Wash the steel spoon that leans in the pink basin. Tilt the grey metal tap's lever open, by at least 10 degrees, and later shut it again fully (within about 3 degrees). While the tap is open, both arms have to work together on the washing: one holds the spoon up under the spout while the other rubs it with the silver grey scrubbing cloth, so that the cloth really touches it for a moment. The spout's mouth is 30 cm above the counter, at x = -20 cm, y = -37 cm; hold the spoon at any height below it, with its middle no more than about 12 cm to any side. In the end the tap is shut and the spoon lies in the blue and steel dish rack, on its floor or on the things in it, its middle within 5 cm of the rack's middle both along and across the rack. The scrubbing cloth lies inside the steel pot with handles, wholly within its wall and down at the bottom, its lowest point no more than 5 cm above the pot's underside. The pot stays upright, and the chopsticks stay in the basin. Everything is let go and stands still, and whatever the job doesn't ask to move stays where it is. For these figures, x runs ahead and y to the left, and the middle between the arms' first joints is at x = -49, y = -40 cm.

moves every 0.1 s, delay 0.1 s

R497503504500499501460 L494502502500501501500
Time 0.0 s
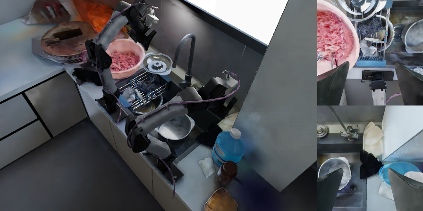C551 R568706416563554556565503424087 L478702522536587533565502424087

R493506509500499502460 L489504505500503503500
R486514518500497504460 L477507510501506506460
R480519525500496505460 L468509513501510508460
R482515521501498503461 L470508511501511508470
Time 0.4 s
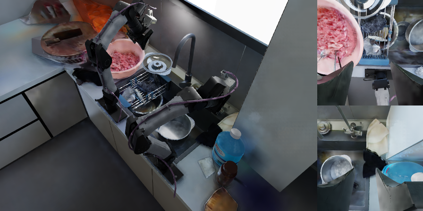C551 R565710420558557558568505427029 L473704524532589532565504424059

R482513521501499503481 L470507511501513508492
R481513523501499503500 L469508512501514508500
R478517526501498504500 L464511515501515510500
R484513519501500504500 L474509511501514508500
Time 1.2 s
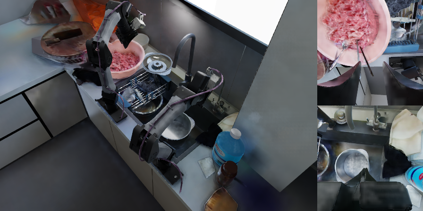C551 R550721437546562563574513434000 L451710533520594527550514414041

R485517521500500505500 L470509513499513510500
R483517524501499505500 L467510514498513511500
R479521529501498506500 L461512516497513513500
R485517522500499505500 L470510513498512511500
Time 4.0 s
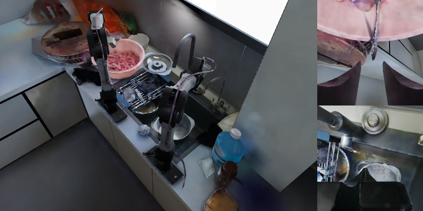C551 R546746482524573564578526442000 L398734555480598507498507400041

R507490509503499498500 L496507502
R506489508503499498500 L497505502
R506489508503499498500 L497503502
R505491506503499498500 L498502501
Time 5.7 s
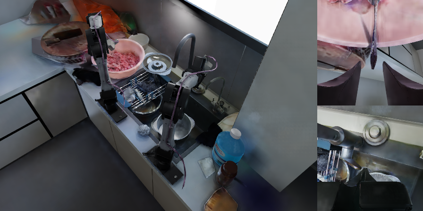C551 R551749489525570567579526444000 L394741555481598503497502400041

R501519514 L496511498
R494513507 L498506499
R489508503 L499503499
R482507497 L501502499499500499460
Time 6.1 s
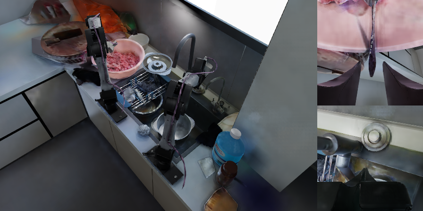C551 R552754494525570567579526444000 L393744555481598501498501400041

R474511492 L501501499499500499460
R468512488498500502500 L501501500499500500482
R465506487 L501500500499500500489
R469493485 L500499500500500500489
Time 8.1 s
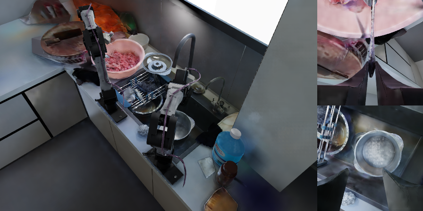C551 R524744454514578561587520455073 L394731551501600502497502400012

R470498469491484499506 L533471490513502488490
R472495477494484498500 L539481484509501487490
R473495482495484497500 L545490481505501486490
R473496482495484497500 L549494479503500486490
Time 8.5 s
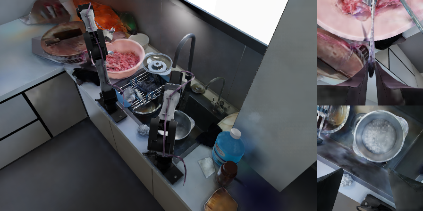C551 R516745445505585553593515467086 L401725548511599512496512401012

R475497483495484497500 L551494478502499486490
R477497485495485497500 L551495477501498486490
R477498486494485497500 L550496476501497486490
R483498489496489497500 L541496481501497488490
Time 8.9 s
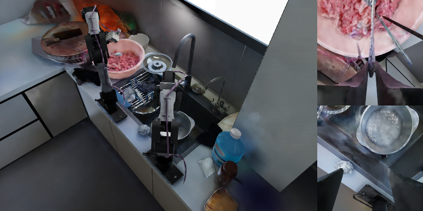C551 R508744440498589546598511482086 L415726542522597510496511401012

R483500489495489497500 L540495480501496488490
R481502486493488497500 L543496479500496488490
R479504485492487497500 L548497477500497487490
R485503488494490497500 L539495482500497488490
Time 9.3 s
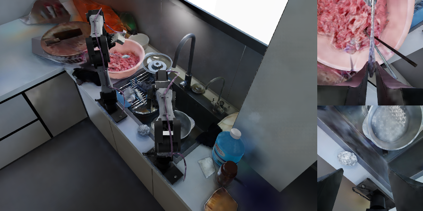C551 R501744437493591540599510495086 L426728536531595507497508400012

R485503488494490497500 L539496482500496488490
R483502486494489497500 L542498480500496487490
R480503485493487496500 L547498477499497486490
R486502488494490496500 L538495481500497488490
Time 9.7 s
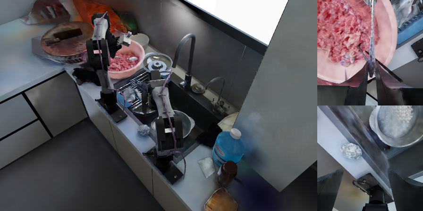C551 R496745433490594532599508506086 L437730530539592505499507400012

R486503488494490496500 L539496481499496488490
R485504487494489496500 L542498479499496487490
R482505485493487496500 L547498474498496485490
R487504488495490497500 L538496478498496487490
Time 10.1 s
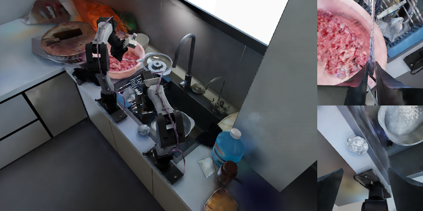C551 R490746430488596524598507518086 L447731525547588505499506400012

R490506490496492497500 L535495479497496488490
R491508491496493498500 L533496481497496489490
R491511491496493498500 L532496481497497489490
R493511492496494498500 L528495482497497490490
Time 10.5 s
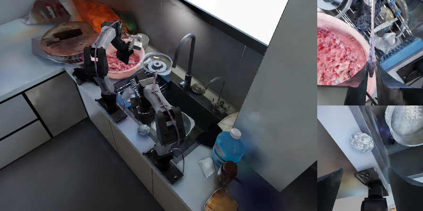C551 R486747429488597519596507526086 L457732521553584504501505400012

R494511492497495498500 L523495484497497491490
R497509491497497498500 L517494487497497492490
R498511491497497498500 L515494488498498493490
R499514491497498498500 L515494490499499493490
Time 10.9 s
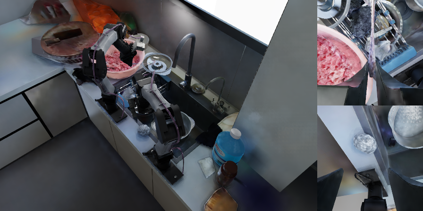C551 R484749429488598518595506529086 L462733518557582503503502400012

R500517491496498498500 L515494489499499493490
R501518489495498497500 L515494489499499493490
R500518489496498497500 L515494489499499493490
R500515489496498498500 L513494490499499494490
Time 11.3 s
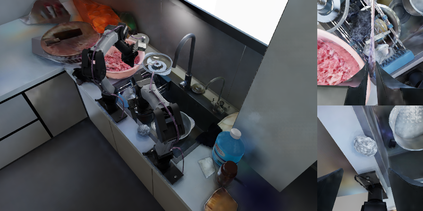C551 R483751430488598518595506530086 L464733517559581503504501400012

R502513489496498498500 L510493491499500495490
R502512489496499498500 L508493492500500495490
R502512489496499498500 L507493493500500495490
R502511489496499498500 L507493493500500495490
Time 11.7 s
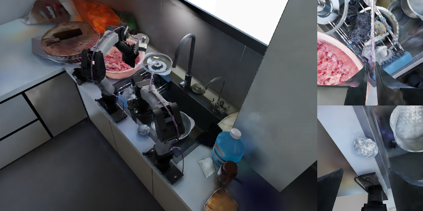C551 R483752430488598518595506531086 L465734516560580503504500400012

R502510488496499498500 L507493494500500495490
R502509488497499498500 L506494495501500496490
R502509488497499498500 L504497497
R502509489497499498500 L502499498
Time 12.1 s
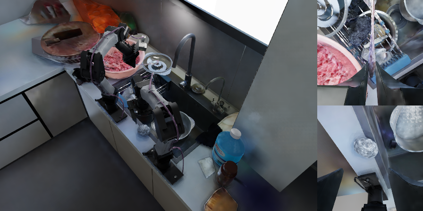C551 R483753429488598517595506531086 L467732515563578504504501400012

R502505492
R502502495
R501501497
hold
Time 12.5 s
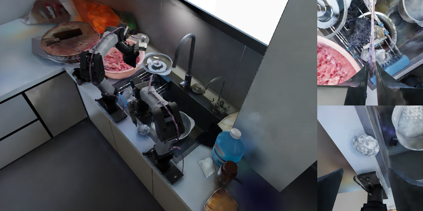C551 R483755427489598514595506532086 L467732514563577503505501400012

hold
hold
hold
hold
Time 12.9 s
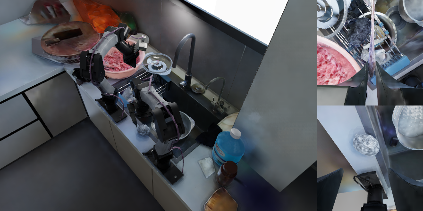C551 R483755427489598515595506532086 L467732514563577504505501400012

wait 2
R500501500500498499500
R501502500500496499500
R501506499501490498500
R502509499502484497500
R502512499502478497500
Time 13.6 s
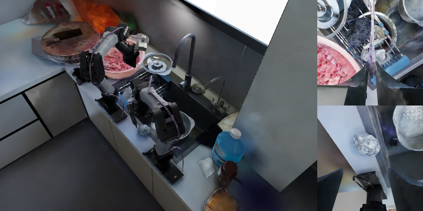C551 R483756426489598514593505536086 L467732514564577504505501400012

R503512500503474496500
R502515500503474496500
R502517501503475496500
R501521503502480497500
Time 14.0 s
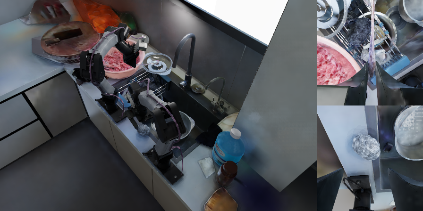C551 R484761426488598514583502556086 L467732514564577504505501400012

R501525504502484497500
R500530504500490498500
R500533503498493497500
R500529502497496497500
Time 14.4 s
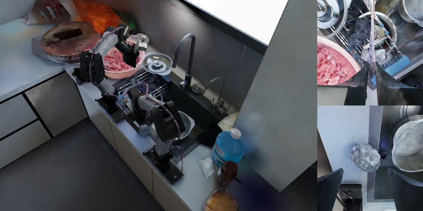C551 R483769428487598517575499566086 L467732514563577504505501400012

R500523500497497498500
R501514500498498498500
R501509499498498498500
R501506500499498498460
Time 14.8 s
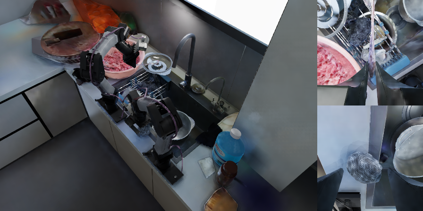C551 R483775428488598515574499567086 L467732514563577504505501400012

R501505500499498499460
R502505500498498499460
R501505500498498499460
R501504500498498499460
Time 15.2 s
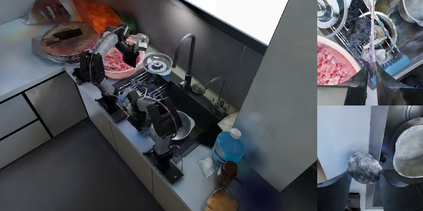C551 R483775428488598515573499568050 L467732514563577504505501400012

R501503500499499499460
R501502500499499499460
R501499500
R501497500
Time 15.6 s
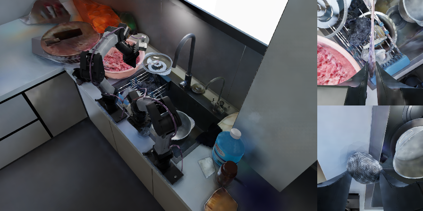C551 R483776428488598514573499569050 L467732514563577504505501400012

R502486500
R503476500
R505465505503502502490
R504456514508503505490
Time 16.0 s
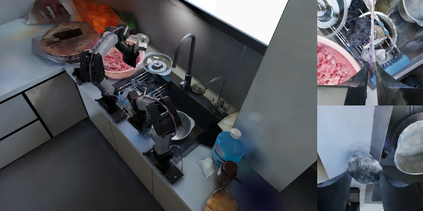C551 R485774425491599508572500570050 L467732514563577504505501400012

R507456526514507508490
R512463530517510510490
R518474531518512511490 L501501499
R520480533520513512490 L501502498499501500490
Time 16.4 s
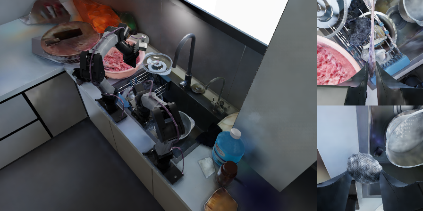C551 R489764431488597520577497563049 L467732514563577504505501400012

R522486530519514513490 L504511491497503500490
R524491524517514513490 L508519485496505500490
R520492521515512512490 L511527478494506500490
R516492517513510511490 L513529475493506500490
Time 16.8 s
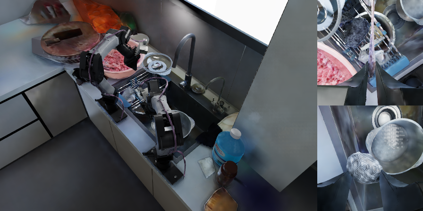C551 R498762442483589543588494547049 L469737511563578499500499400012

R513492516512508510490 L514530473492506500490
R507492510509505508490 L509519481493503499490
R506491510509505508490 L509519480493503499490
R508490513511506508490 L512522479493504498490
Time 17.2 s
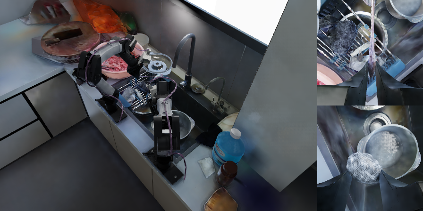C551 R503762447481583553592497538049 L473746504562578490492494400012

R512489516513509509490 L514529472491506499490
R508491511510507508490 L511522477491504499490
R508491511509507509490 L511522476491504500490
R509490513511508510490 L513525475491504500490
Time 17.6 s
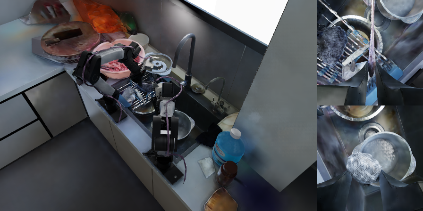C551 R507762452481575563595497531049 L476755498561577483485490402012

R512490516512510510490 L513532470489505501490
R507493510508508509490 L509525476489503501490
R508493511508508510490 L511523476489503501490
R512494514510510511490 L516524475490503500490
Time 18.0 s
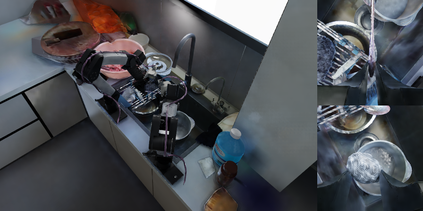C551 R511761457483566573597500523049 L481764491560576475478485404012

R514495515510511512490 L516526471490504501490
R515496516511511513490 L517525471490502503490
R514496516511511513490 L519521474491500503490
R512497513509510513490 L516518478492498504490
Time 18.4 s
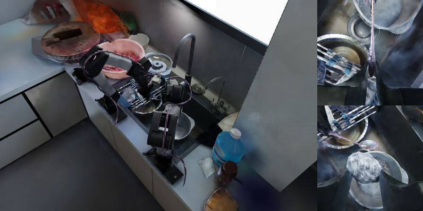C551 R518760464488554583599504512049 L488772485560573467470483406012

R510500511508509513490 L512515482492497505490
R509502511508508512490 L510513487494496505490
R508503509506507511490 L509511490496496504490
R504503504503506509490 L504509493497496504490
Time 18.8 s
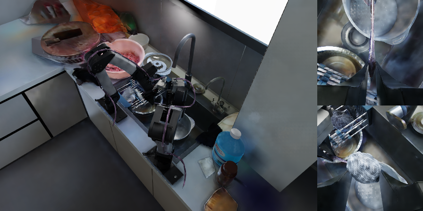C551 R522760470492544590599511504049 L494776480559572464469479407012

R503502503503504507490 L501507495497497505490
R503502503503504506490 L500506497497497504490
R503504502503503505490 L501505499498498503490
R503504501502503505490 L502504499
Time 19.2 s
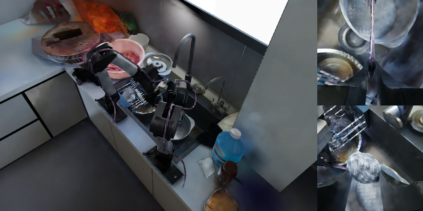C551 R523763471493541591599515501049 L495778478559572464472477407012

R503501501502503505490 L501504499
R502501500502502504490 L500503500
R501501500502502503490 L500503500
R500501499501501503490 L500503500
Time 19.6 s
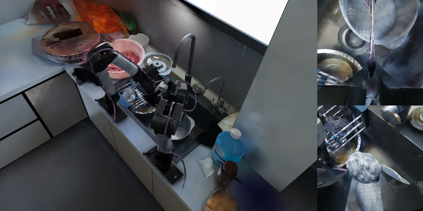C551 R524765472494540592599517499049 L496778478558573464472476407012

R500499500501501503490 L500502501
R500496501501501503490
R501495501502501503490
R501495501502501503490 L502499501
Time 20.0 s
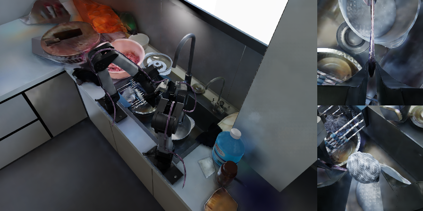C551 R523766471494540591599517499049 L495779477557573463473475407012

R500495501502501503490 L502499501
R500496500 L502499501
R500496500 L502499501
R500497500 L502499501
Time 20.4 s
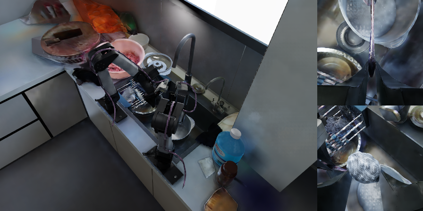C551 R524765471494539592598519498049 L495779477557573463473475407012

R500497500 L502499501
R500497500 L502498501
R500497500 L501499501
R500497500 L502498501
R500497501 L501499501
R500497501 L501499501
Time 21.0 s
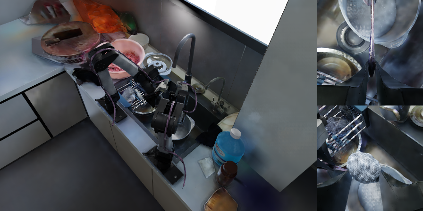C551 R523765471494539592598520498049 L495779477557573464473475407012

R500498500 L501499501
L501499501
L502498501
L501499501
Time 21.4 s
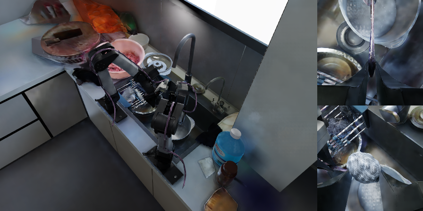C551 R523765471494538592598520498049 L495779478557573464473475407012

hold
hold
hold
R500503500
R500506500
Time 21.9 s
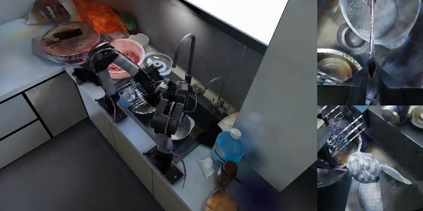C551 R523765471494538592598520498049 L496779478558573464473475407012

R501512500
R502520499
R504528497496502501490
R507530495495503501490
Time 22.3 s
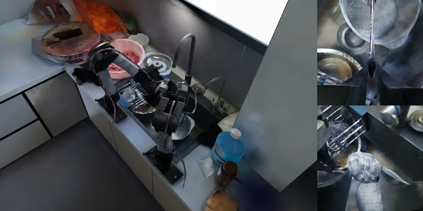C551 R524766472494535593598519499049 L496779478558573464473475407012

R507525495496503501490
R508521496496503501490
R499517498497500501490
R490515499497497501490
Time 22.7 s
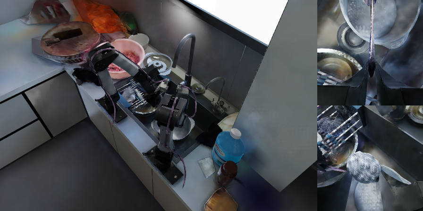C551 R525770472496536593598519497049 L496779478558573464473475407012

R481515500496494501490
R474515501496493501490
R480515500496494501490
R491516497496498501490
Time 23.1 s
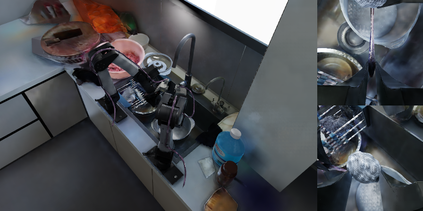C551 R522771473492535593598519501049 L496779478558573464473475407012

R508515495496503501490
R518515493496506501490
R517515493496505501490
R513515494496505501490
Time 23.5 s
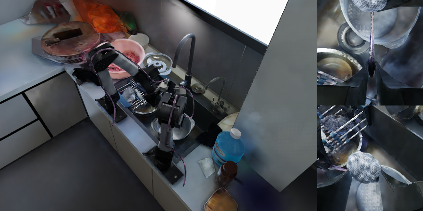C551 R522772473492535593598519501049 L496779478558573464473475407012

R500515496495501500490
R489515497495498500490
R485511498495496500490
R483508498495495500490
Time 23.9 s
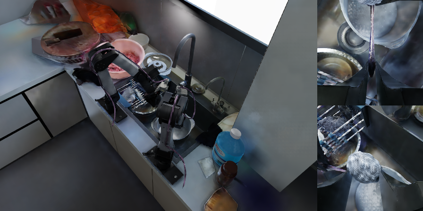C551 R523772473493534594598520500049 L496779478557573464473475407012

R490499494495496500490 L498498500501498500490
R497488492495497499490 L498496502502496499490
R506484485494499498490 L492492506504491499490
R514482482493501496490 L487488510506485499490
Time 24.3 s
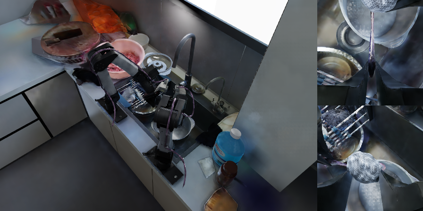C551 R520772468490542590598521501049 L495778478558573465474476406012

R522488479492504493490 L480487512508480500490
R524493478491505491490 L473489514509475503490
R522508482488504490490 L470492516509472505490
R519519486486504490490 L470492519509471505490
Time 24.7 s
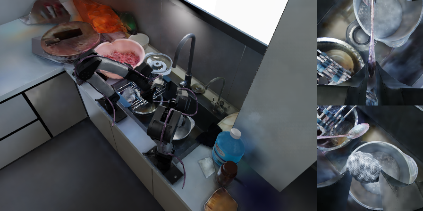C551 R524772457494555583598520493049 L491770480567572481489485402012

R515515495490503491490 L477499516507477505490
R510523499489502493490 L480501515506480505490
R505531502488501494490 L479502513505480506490
R502540502485501494490 L477500513506480505490
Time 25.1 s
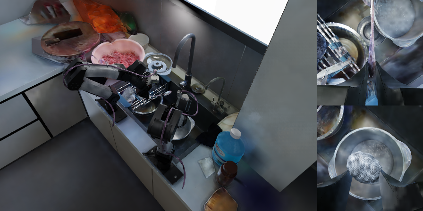C551 R527780452501566575598514487048 L485766483568573500510492401012

R502526505490500495490 L483501511505484504490
R503525506491500495490 L482503514505483504490
R503529509492500495490 L480503516505481504490
R500537507489500496490 L478503517505480504490
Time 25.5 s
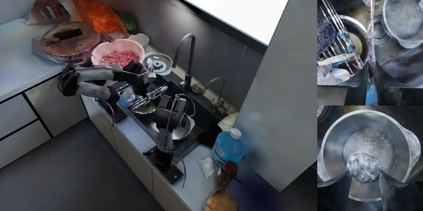C551 R526790451503575566598510485048 L481763485567573513524496403012

R500542504489501496490 L477504523505477503490
R501541506491501496490 L474506528503474504490
R502531506493501497490 L476509524502478505490
R502528504494501497490 L475510526501476505490
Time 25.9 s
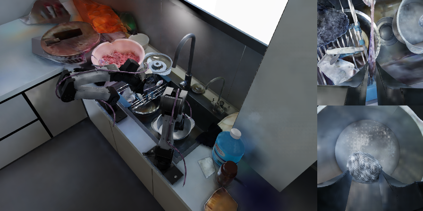C551 R525803451504582557599506485048 L476761490564572528541498409012

R503525507496501497490 L473511529501474504490
R502521506497500498490 L472515531500473505490
R501516503497500498490 L473518529500475505490
R501508505 L480524524499480506490
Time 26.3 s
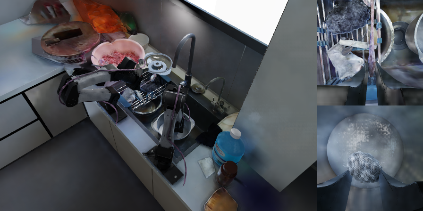C551 R525810451505584554599504484048 L470762499555572542562499422012

R500506505 L485529518498485506490
R500504506 L487529512497489507490
R500505505 L489526508497492507490
R500505505 L491522506498494506490
